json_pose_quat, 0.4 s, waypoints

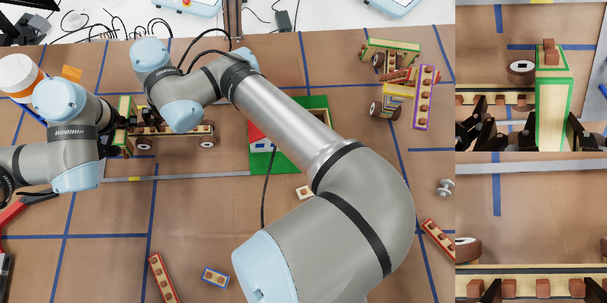R 610 179 70, 0 6 -100, 2 -100 -6, 77. L 580 306 142, 34 7 -94, -3 100 7, 31. Camera 192 -19 828, 41 5 -91, 0 -100 -5
{"right": {"position": [0.610, 0.179, 0.070], "rotation": [0.031, -0.999, -0.012, 0.000], "gripper": 0.077}, "left": {"position": [0.580, 0.306, 0.142], "rotation": [0.174, -0.011, 0.984, 0.036], "gripper": 0.031}}

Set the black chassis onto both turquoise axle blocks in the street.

{"right": {"position": [0.609, 0.180, 0.070], "gripper": 0.037}, "left": {"position": [0.579, 0.306, 0.130], "rotation": [0.173, -0.010, 0.984, 0.036], "gripper": 0.000}}
